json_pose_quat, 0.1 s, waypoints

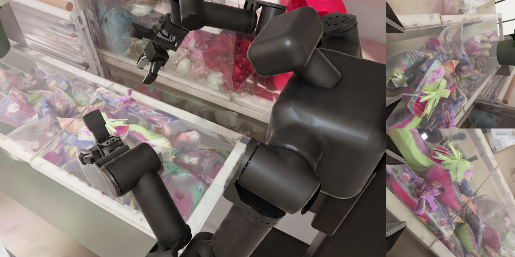R 590 -132 138, 38 45 -81, 77 -64 0, 82. L 526 189 116, 75 -31 -59, -38 -93 1, 85. Camera -37 596 914, 33 -58 -75, -87 -50 0
{"right": {"position": [0.590, -0.132, 0.138], "rotation": [0.131, -0.861, -0.404, -0.281], "gripper": 0.082}, "left": {"position": [0.526, 0.189, 0.116], "rotation": [0.090, 0.875, -0.169, 0.445], "gripper": 0.085}}

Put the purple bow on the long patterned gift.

{"done": true}
